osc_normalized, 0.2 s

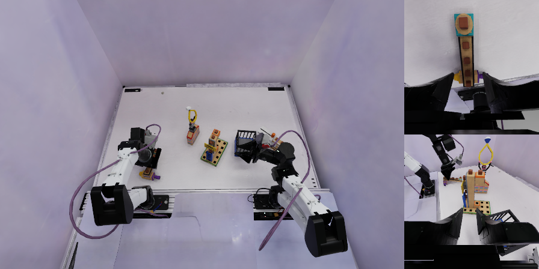R 198 -127 177, 37 93 -1, 93 -37 -2, 35. L 174 314 57, 24 -6 -97, -22 -98 1, 72. Camera -178 27 953, 51 1 -86, 0 -100 -2

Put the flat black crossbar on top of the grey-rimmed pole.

[0.000, 0.000, 0.000, 0.000, 0.000, 0.000, 0.13, 0.005, -0.005, -0.031, -0.004, -0.002, 0.010, -0.75]
